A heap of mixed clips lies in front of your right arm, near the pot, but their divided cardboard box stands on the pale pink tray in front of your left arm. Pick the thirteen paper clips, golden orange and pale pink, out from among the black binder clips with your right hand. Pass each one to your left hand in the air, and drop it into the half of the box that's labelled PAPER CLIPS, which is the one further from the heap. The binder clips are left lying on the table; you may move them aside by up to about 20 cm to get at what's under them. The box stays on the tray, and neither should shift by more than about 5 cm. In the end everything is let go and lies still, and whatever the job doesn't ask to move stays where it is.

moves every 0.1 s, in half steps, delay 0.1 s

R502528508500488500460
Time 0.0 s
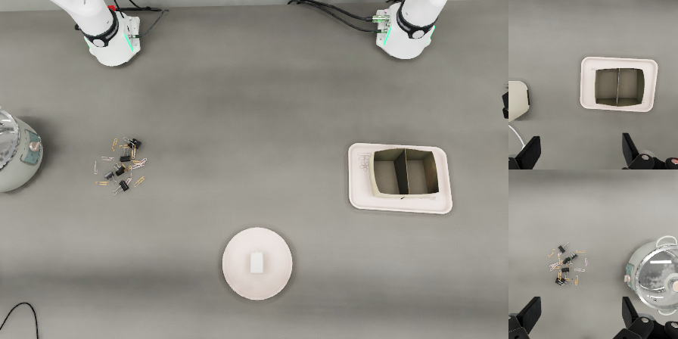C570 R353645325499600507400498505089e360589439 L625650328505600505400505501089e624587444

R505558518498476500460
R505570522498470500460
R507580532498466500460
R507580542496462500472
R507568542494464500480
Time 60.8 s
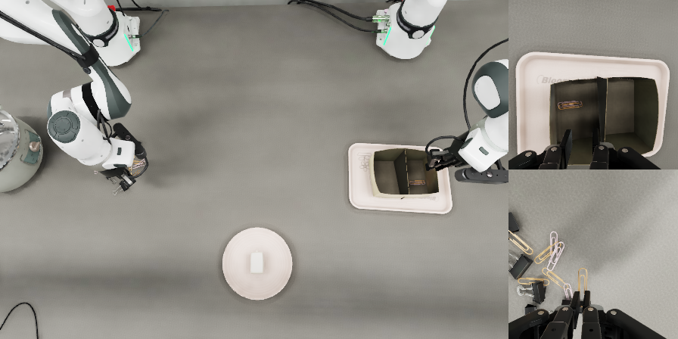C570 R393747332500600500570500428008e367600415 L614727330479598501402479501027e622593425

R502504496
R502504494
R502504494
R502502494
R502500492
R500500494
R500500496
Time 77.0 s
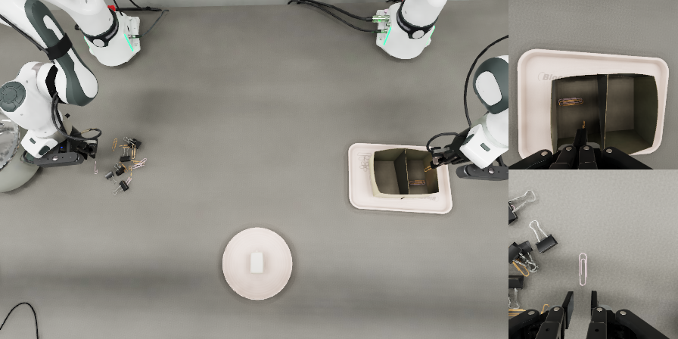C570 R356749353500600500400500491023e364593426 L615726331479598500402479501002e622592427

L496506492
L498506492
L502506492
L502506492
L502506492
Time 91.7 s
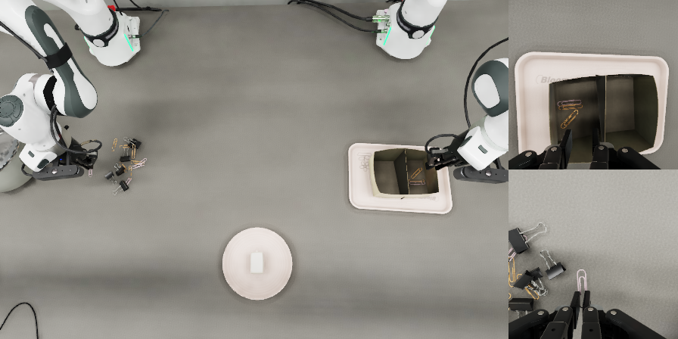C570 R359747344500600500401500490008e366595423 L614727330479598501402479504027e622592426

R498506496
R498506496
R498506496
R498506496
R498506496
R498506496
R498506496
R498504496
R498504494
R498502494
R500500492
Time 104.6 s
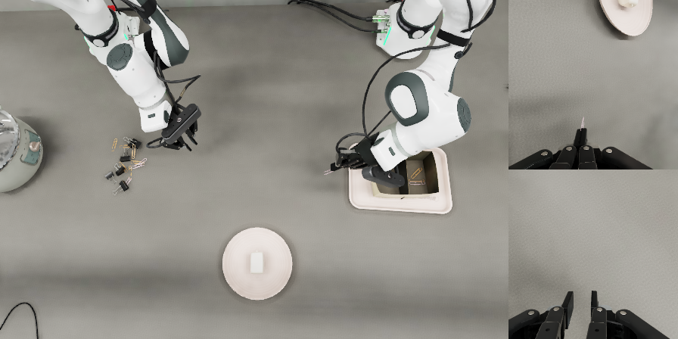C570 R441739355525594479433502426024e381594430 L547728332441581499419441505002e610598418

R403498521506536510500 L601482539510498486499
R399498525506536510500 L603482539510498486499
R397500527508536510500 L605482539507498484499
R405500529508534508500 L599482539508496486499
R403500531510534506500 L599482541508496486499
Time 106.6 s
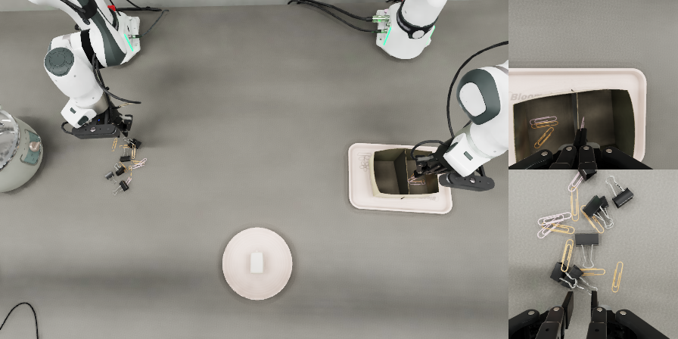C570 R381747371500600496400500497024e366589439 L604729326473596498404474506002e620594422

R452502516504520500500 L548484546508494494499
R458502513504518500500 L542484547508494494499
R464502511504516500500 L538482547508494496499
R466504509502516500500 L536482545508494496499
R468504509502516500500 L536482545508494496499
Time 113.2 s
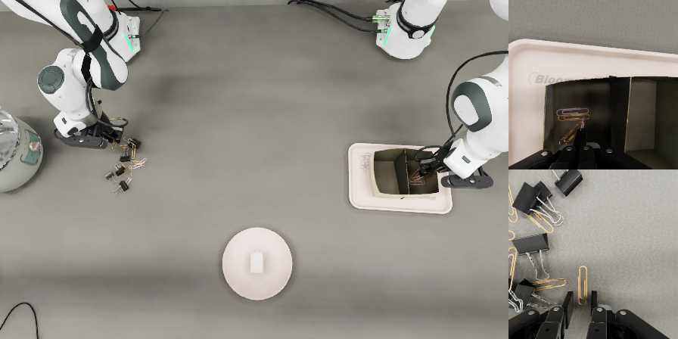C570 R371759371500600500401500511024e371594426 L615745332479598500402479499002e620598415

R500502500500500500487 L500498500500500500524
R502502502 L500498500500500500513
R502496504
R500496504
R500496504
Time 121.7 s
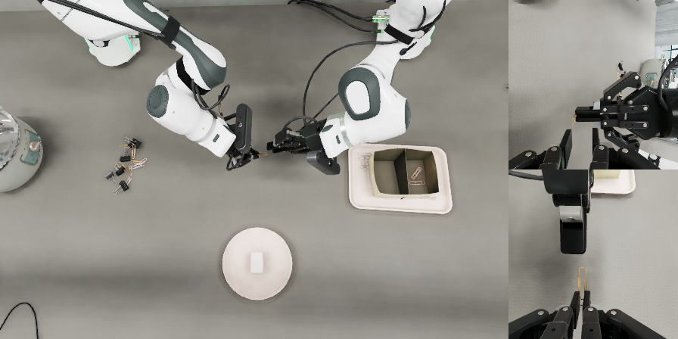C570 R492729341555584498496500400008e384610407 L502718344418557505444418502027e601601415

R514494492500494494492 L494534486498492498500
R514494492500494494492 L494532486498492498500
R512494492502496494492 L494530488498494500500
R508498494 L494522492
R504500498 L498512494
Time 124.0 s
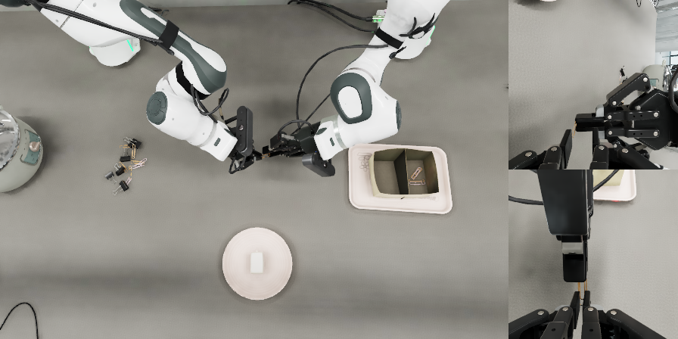C570 R495728340558582500499501400008e383612404 L499722343417556501444417501026e599604412

L492524496500500498475
L486518496502502500490
R500504504 L484512499
R500504504 L484512499
R500502504 L484512499
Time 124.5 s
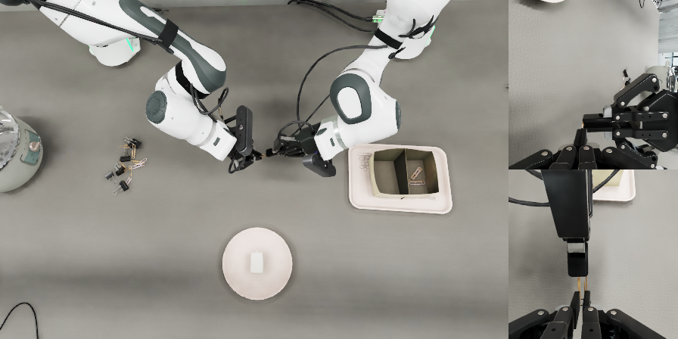C570 R494728340557582499499500400008e383612405 L500723342418557500443418501002e599604412

L486510496
R504498502 L488506496
R508494502 L492502496
R510492504 L496500498
R512492504498498498533
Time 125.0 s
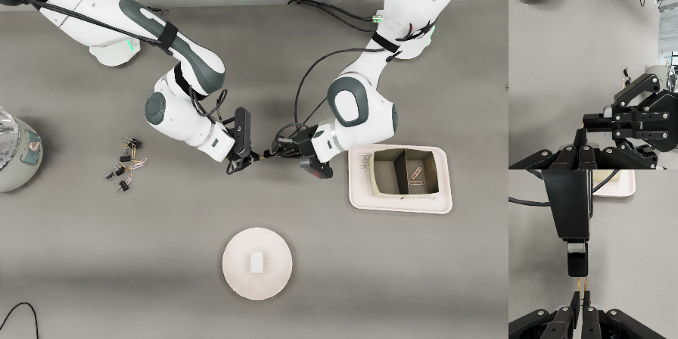C570 R493729340557582500498501400008e383612405 L498725342418557501443418500002e598606411

R512492506498498498533
R508496506498498498533 L506494500
R494504498500502498521 L518492499
R450516490500514504508 L554494498500498492499
R412524487500526510500 L586498497500498486499
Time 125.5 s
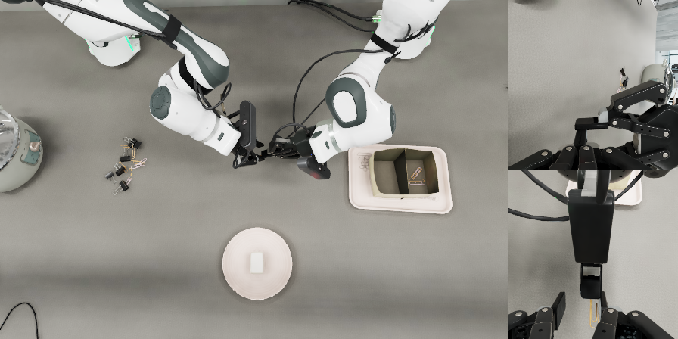C570 R496727343558582500500500400041e384611406 L497724342417556501444417501002e598606410

R392528494500532514500 L606498498499498482499
R372528502505538518500 L622492502501498478499
R366524504505542520500 L630486510503496478499
R370520504505542518500 L627482516503496478499
R372518506505542518500 L629482520503496478499
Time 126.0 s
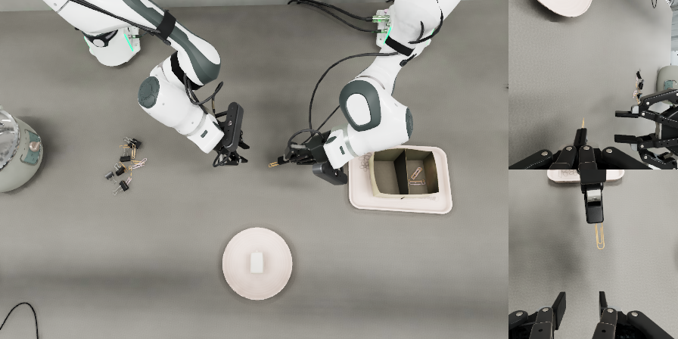C570 R483730343552585492484500401041e383606411 L510727337423563501437423503002e600604412

R374518508505544518500 L631482522503496478499
R378520508507542518500 L627484522503496480499
R378520508507542518500 L629484522503496480499
R378518508507542516500 L629486524503496480499
R382518508507540516500 L623486524503496480499
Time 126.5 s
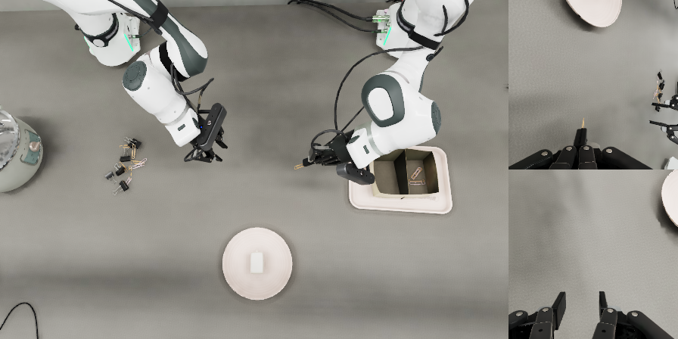C570 R467733345542590485464500407041e382600419 L526727335430571500429430503002e605600415

R380520510507540516500 L623484524503496480499
R378522512509540516500 L625484524505496480499
R382522512507538516500 L619484524505496482499
R380522512509538516500 L621484526503494482499
R380522514509538516500 L623484526503494480499
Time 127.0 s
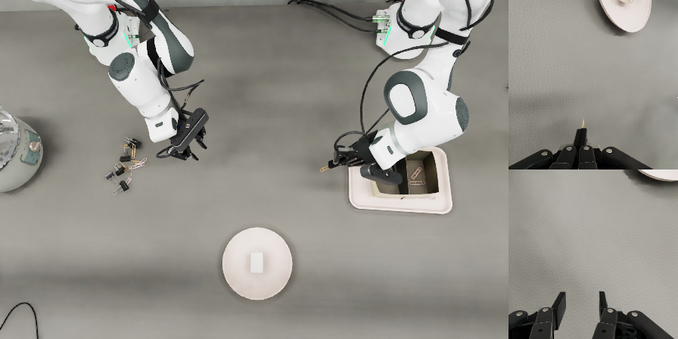C570 R448735347530593480442501419041e382596427 L546727334440580500420440503002e609597419

R384520514509536516500 L617484528503496482499
R383520518511536516500 L619482526503496482499
R381522520513536516500 L619482526503494482499
R385520522514536514500 L615484526503494482499
R385520522514536514500 L615484528503494482499
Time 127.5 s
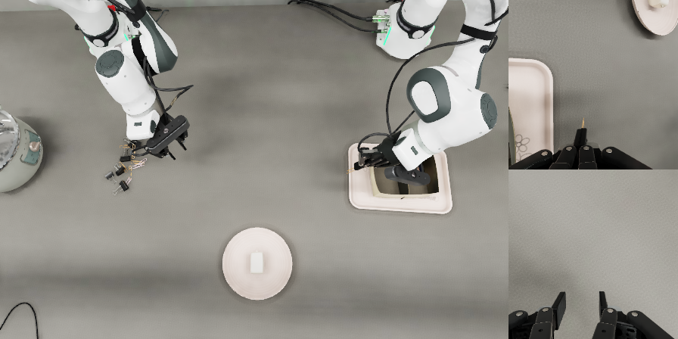C570 R433737349519596480427501432041e380594431 L562728332448586500414448503002e613595421

R383520522514536512500 L615484528503496482499
R387520522514536512500 L611484528503496482499
R385520524514536512500 L611484528503494482499
R383520524514536512500 L613484528501494482499
R387518524514534512500 L607484528501494484499
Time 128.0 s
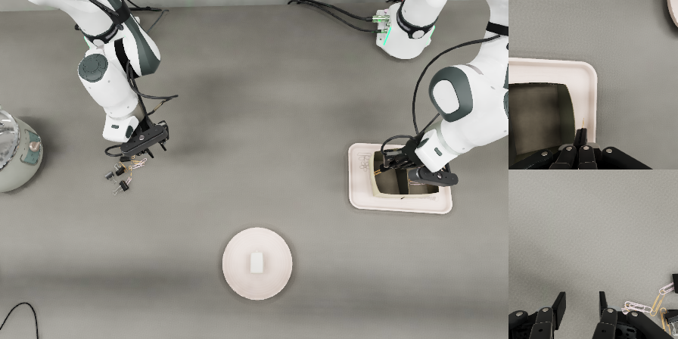C570 R416740351511598485414502450041e377592433 L580728330459591500409459502002e616594423

R385518524514536512500 L607482528501494482499
R385518524516536511500 L607482528501494482499
R389518524514534510500 L601482529501494484499
R411516519512526508500 L575482532502494488499
R419518517510522508500 L565484534502496490499
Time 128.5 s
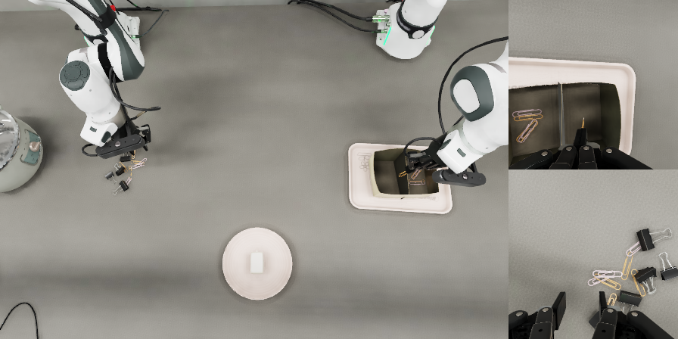C570 R398743354505600492404502471041e373592433 L600729329470596499404470502002e619593424

R425518517510520508500 L557484534504496492499
R428520514508520508500 L553484534502496492499
R430520514508518508500 L551484532502494494499
R436520512508516506500 L545482531502494494499
R442520512506514506500 L539482531502494494499
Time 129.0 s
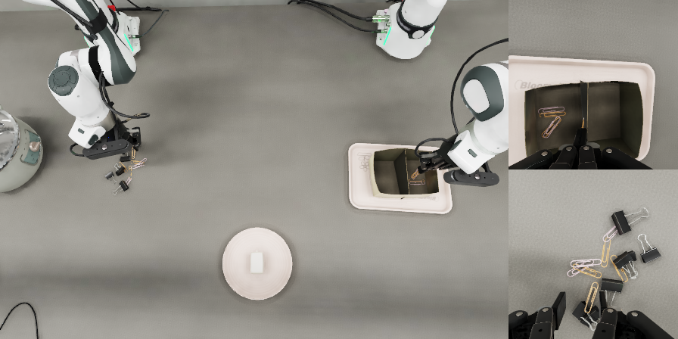C570 R391744356503600496402502480041e372591433 L608729329475597500403475502002e620593424

R444520510506512506500 L535482531502496494499
R448522512506512506500 L533482531502496496499
R448522512508514506500 L535482529502496496499
R450522512508514506500 L535480529500494496499
R456522509506512506500 L529480529500494498499
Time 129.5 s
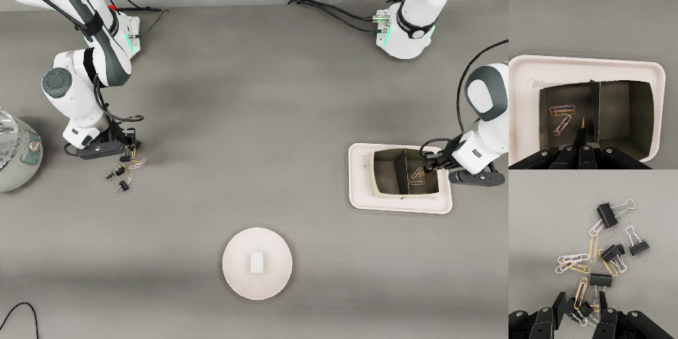C570 R387745356502600497401502484041e371591433 L612729329478598500402478502002e621593424

R462520507504510506500 L521480529
R466520507504508506500 L517480529
R466520505504506506500 L515482530
R466520505504506506500 L515482530
R466520505504506506500 L513482528
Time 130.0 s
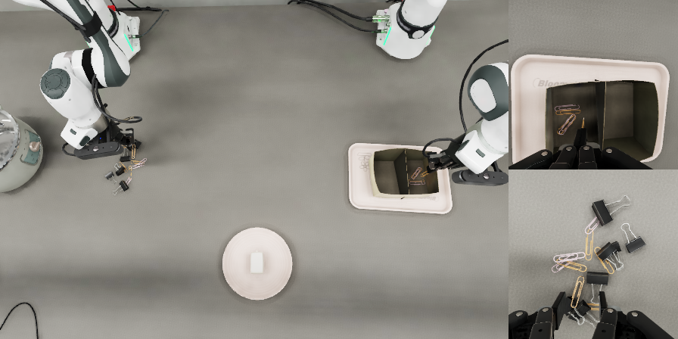C570 R385745357502600498401502486041e370592432 L614729329479598500402479500002e621593424

R470518505504506506500 L507484524
R476514503502502504500 L500486514
R486508500 L496492506
R494502496 L494500500
R502498494 L496504496
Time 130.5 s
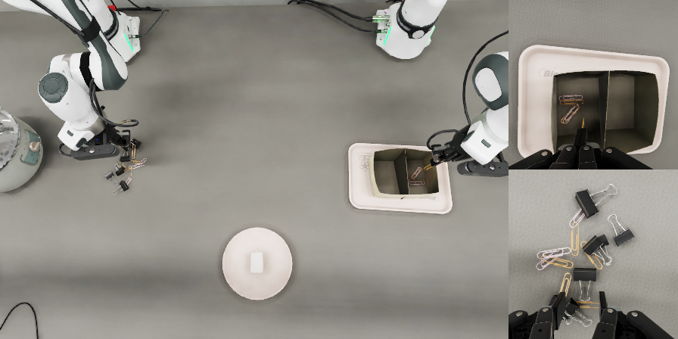C570 R381748358500600500401500489041e371592430 L615726333478598499402478499002e623591429

R504496494 L498508494
R504496494 L502506494
R504496494 L502506494
R504496496 L504506494
R504498498 L502506494
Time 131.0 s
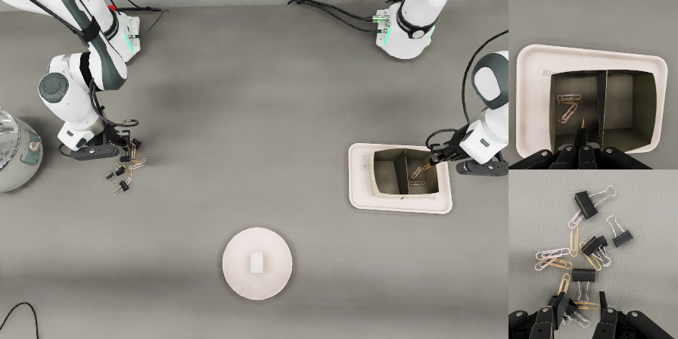C570 R381748358500600500401500489041e371592430 L615726333478598499402478499002e623591429

R504498500 L502506494
L500506494
L500506492
L500504492
L500502492
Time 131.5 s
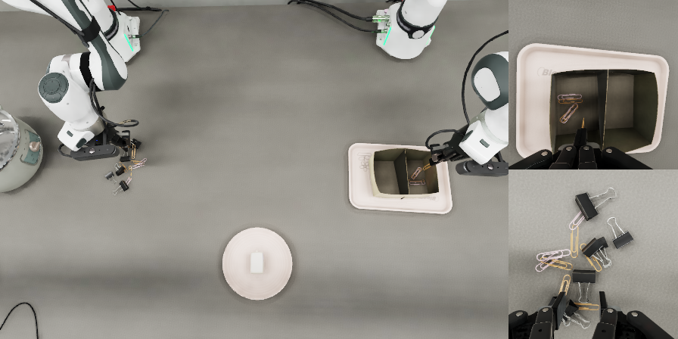C570 R381748357500600500401500489041e371592430 L615727333478598499402478499002e623591429

L500500494
L500500496
hold
hold
hold
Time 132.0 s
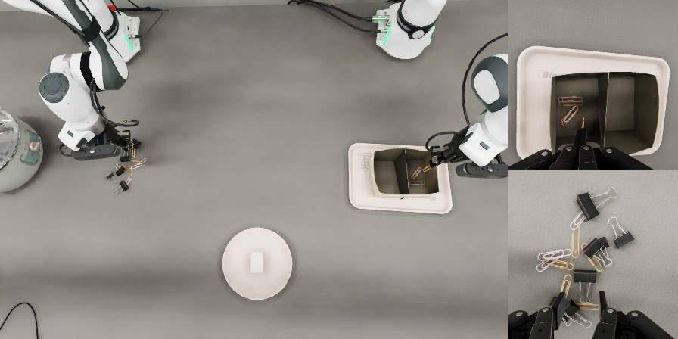C570 R381748357500600500401500488041e371593430 L615727332479598499402479499002e622592427

hold
R502520486500502500500 L498526500500504500499
R501538474500504500500 L498550498500506500499
R501542474 L498552498500506500499
R499546478 L498560492498506500499
R498544486 L498556490498506502499
R498536490 L498550488496506504499
R500528492 L498538488496504504499
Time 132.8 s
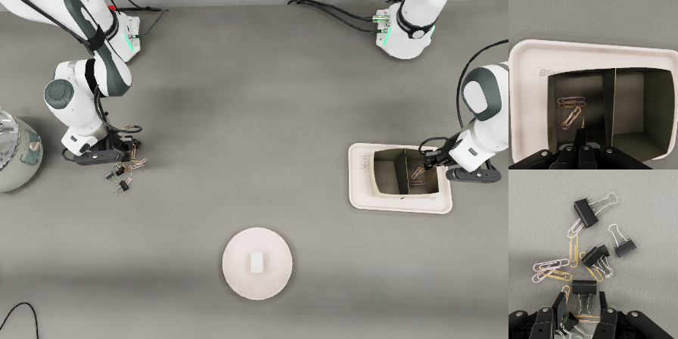C570 R382752355499600499401499490041e373595426 L615736333480598502402480502002e621594422

R500522494 L498530488494504504499
R500520494 L498524488494504504499
R498520496 L498522488494504504499
R498520496 L498520490494502504499
R496520496 L498520490
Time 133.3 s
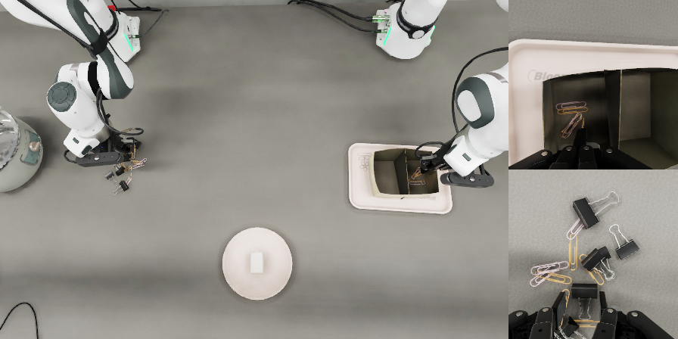C570 R382754354499600499400499491041e374596424 L615742333480598503402480504002e620597417

R496522496 L498520490496502502499
R498522494 L498520492
R498520494 L498514490
R498518494 L500510492494502502499
R496516496 L500504492494502504499
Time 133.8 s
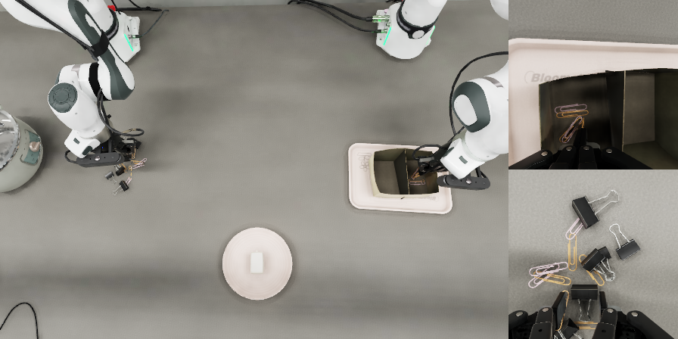C570 R382755354499600499400499491041e374596423 L614745332480598503402480505002e620598415

R496516496 L500502492494502504499
R496514496 L500500494494500504499
R498510496 L500500494
R500506498 L500502496
hold
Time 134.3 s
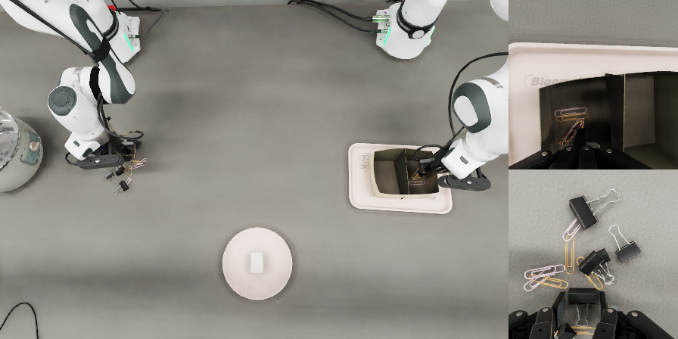C570 R381757354500600500400500490041e375597421 L614745331479598502402479505002e620598415

hold
L500502504
R500496502 L500500504
R500496502 L500500504
R500496502 L500498504
R500496502
R500496502
hold
R500496502
R500496502500500500490 L498496502500500500525
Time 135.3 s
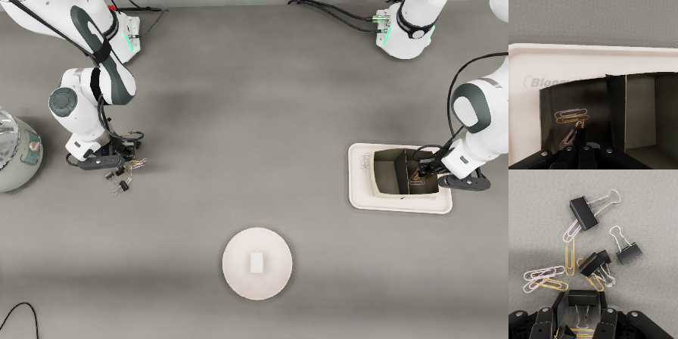C570 R382757354500600500400500490041e376598420 L614745331479598501402479506002e620598414

R500496502500500500490 L498496502500500500525
R500496502500500500490 L498496502500500500524
L498496502500500500513
L500496502
L500496502
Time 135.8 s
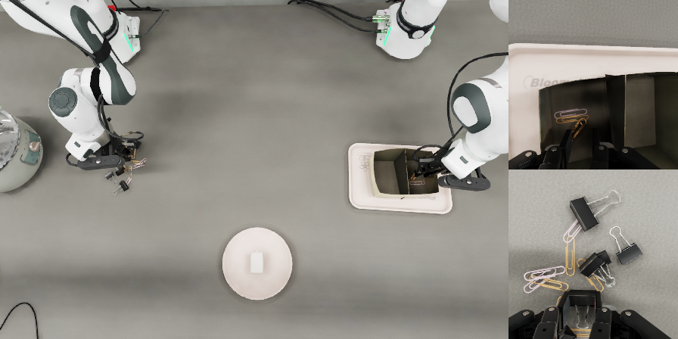C570 R382757354500600500400500490031e375598420 L614745331479598501402479506027e620598414

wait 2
R498500504
R498500504
R498500504
R498494504502500500469 L500484502
R498490502502500500469 L500470500
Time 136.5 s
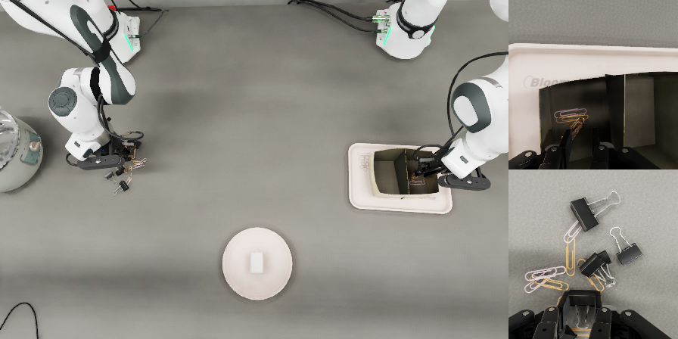C570 R382757354500600499400500490031e375598421 L614745331479598501402479506027e620598415

R498472502500500500469 L500444502
R498458500 L500420504
R498438502 L502404508
R500424504 L506396512
R500440506 L508426512506498498500
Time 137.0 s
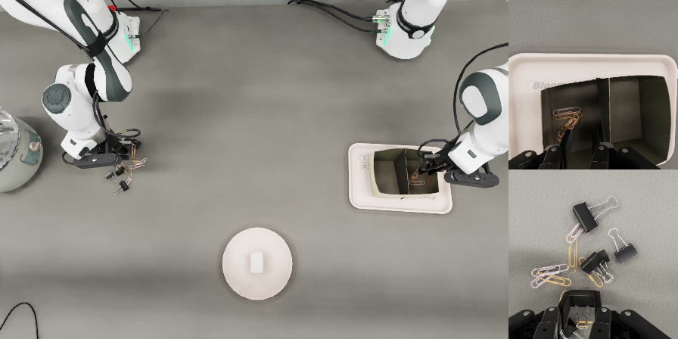C570 R382751353501600500401501490031e373595425 L613734330478597499403478507027e621595421

R500462506 L508458514506498496500
R496484506 L508488512506498496500
R494500504500502506490 L508506510508498496500
R494506500502502506490 L508510508508498496500
R496504498500502506490 L508508504506498496500
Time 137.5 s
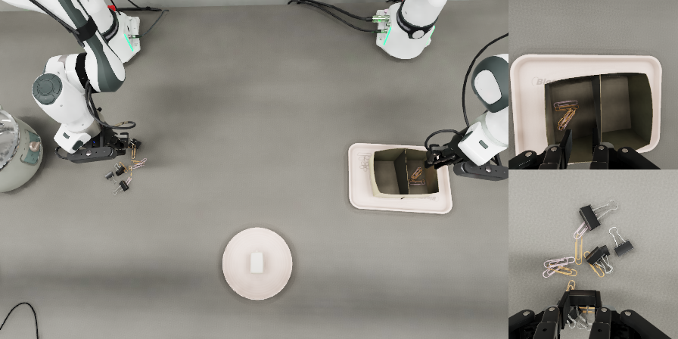C570 R382745354502600500401502489031e370592431 L613726331477597499403477507027e623592428

R496504496 L506506500506498496500
R496504494 L502504498
R498504494 L500504496
R498504494 L500502492
R500504494 L500502490
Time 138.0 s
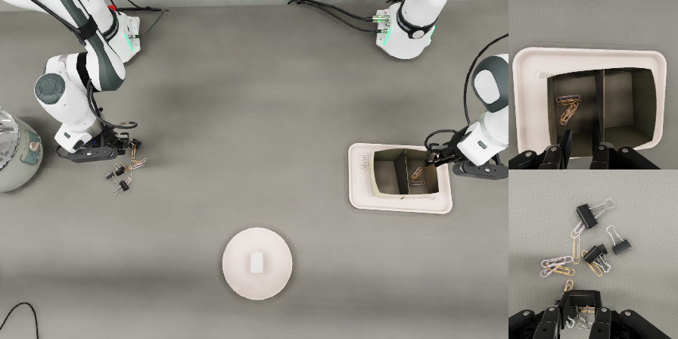C570 R382745355500600500400500490031e370592431 L614726333479598501402479505027e623592428

R500504496 L502504490
R500504496 L502504492
R500504494 L502504496
R500502494
R500502494
